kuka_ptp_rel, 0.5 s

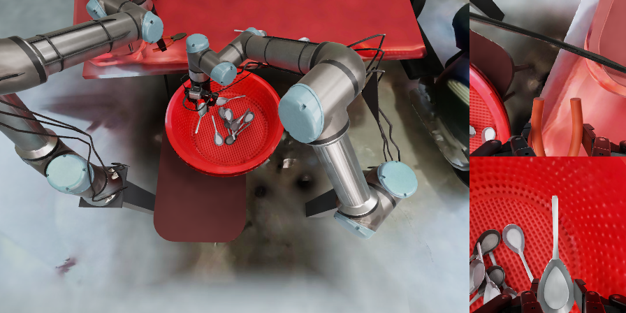R joints 136 -45 76 -113 -77 56, 349 136 -12, -25 6 -97, 19 98 1, 44. L joints 58 -75 101 -120 -92 30, 555 296 136, 3 -6 -100, 88 47 0, 60. Camera -178 -25 977, 30 2 -95, 2 -100 -1

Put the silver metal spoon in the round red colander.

R: PTP_REL {A1 1.21, A2 3.55, A3 1.16, A4 -4.40, A5 -0.06, A6 -1.43}
R: GRIP(4.4)
L: PTP_REL {A1 -0.02, A2 -0.02, A3 0.07, A4 -0.05, A5 -0.01, A6 0.00}
L: GRIP(19.8)
